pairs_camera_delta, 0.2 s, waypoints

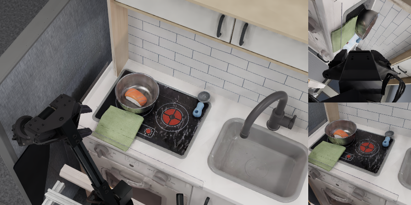R -172 46 1212, 88 -14 45, 4 -93 -36, 55. Camera 1190, 2 -55 -83

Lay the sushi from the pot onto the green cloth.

position x=+17 y=-15 z=+0 rotation rx=-3.5 ry=-7.7 rz=+5.6 grip=+1
